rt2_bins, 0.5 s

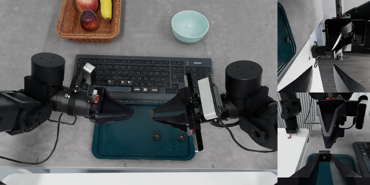R 174 -36 148, -3 98 -22, 100 3 1, 15. L 179 29 145, -15 -97 -18, -14 -16 98, 27. Camera -33 5 623, 48 0 -87, -1 -100 0

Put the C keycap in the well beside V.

0 128 135 127 162 137 121 232 122 120 129 103 157 153 173
